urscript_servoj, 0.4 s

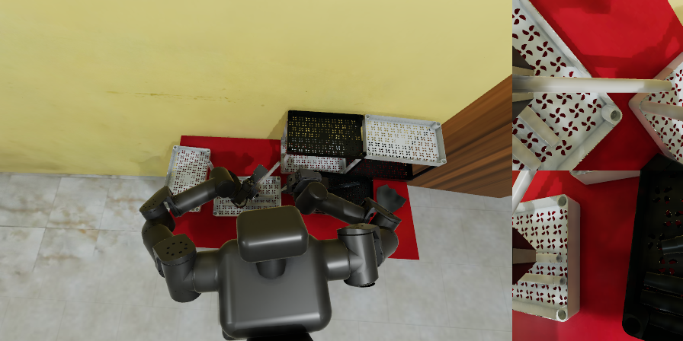R joints -16 -41 50 -130 -151 -66 -71, 299 -114 131, 2 35 -94, -100 8 0, 0. L joints -43 35 -74 -108 85 58 43, 329 19 84, 26 -27 -93, -73 -68 -1, 17. Camera 25 26 1290, 31 -2 -95, -9 -100 -1
servoj([-0.2713, -0.7194, 0.8714, -2.2750, -2.6287, -1.1524, -1.2456]) # right
rq_move(255) # right
servoj([-0.7466, 0.6082, -1.2877, -1.8880, 1.4815, 1.0195, 0.7572]) # left
rq_move(215) # left

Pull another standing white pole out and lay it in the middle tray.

servoj([-0.2956, -0.7355, 0.8921, -2.2812, -2.6780, -1.1660, -1.2104]) # right
servoj([-0.7178, 0.6766, -1.2887, -1.9616, 1.4755, 1.0014, 0.7613]) # left
rq_move(255) # left
